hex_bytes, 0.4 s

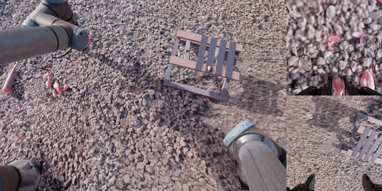R 523 346 332, -4 88 47, -100 -1 -5, 88. L -316 749 542, 0 100 0, -89 0 45, 21. Camera 764, 1 94 34, 100 -1 0

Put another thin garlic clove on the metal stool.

80080080080080080000080480173680080080AA41
